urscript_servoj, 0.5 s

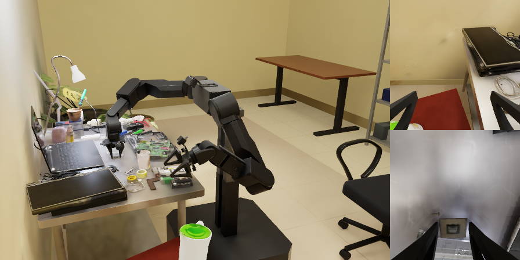R joints -85 29 109 -75 -68 45 58, 589 -151 12, 0 1 -100, 99 10 1, 40. L joints -17 -32 41 131 51 -3 -60, 431 411 174, 93 -1 -37, 0 -100 3, 99. Torso joints 140. Base. Camera 737 1659 806, -29 -89 -34, -95 31 0
servoj([-1.4830, 0.5108, 1.8958, -1.3134, -1.1783, 0.7824, 1.0116]) # right
rq_move(153) # right
servoj([-0.2900, -0.5628, 0.7093, 2.2831, 0.8917, -0.0488, -1.0447]) # left
rq_move(2) # left
set_torso([0.140])
set_base([0.000, 0.000, 0.0000])

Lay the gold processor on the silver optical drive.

servoj([-1.4654, 0.5096, 1.8827, -1.3174, -1.1742, 0.7753, 1.0233]) # right
rq_move(188) # right
